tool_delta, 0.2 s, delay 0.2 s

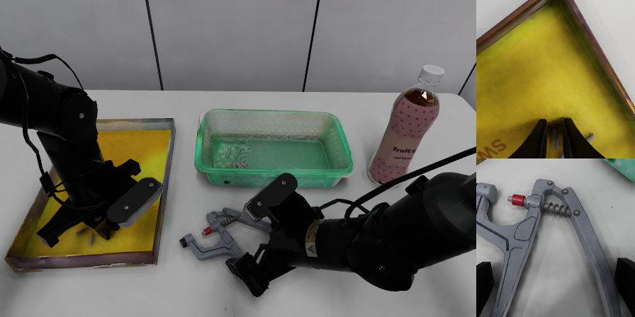R 34 429 271, -52 72 46, 67 1 74, 98. L -199 426 294, -1 100 -2, -51 -2 -86, 12. Camera 445, 1 68 73, 100 -1 0

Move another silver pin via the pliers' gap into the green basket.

R500500500500500500501 L497499502500500500499
